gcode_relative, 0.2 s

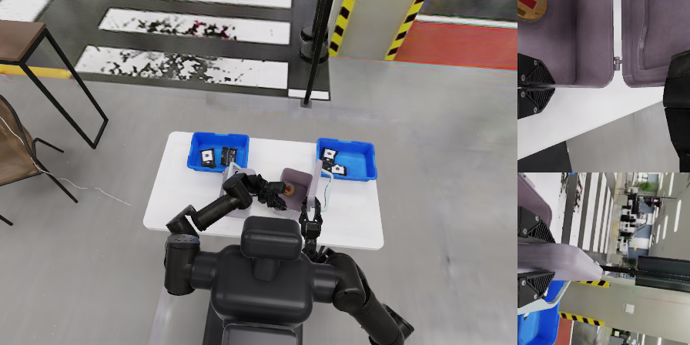R 376 -187 246, 100 -3 -7, -2 -99 12, 32. L 381 -81 119, -10 -63 -77, -98 20 -4, 3. Camera -131 18 1343, 49 3 -87, 9 -100 2

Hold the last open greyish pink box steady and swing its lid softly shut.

T1 G91 G1 X3.0 Y7.7 Z0.0 A-3.4 B0.7 C1.5 S47.4
T2 G91 G1 X0.0 Y4.0 Z2.5 A0.0 B0.0 C0.0 S36.1
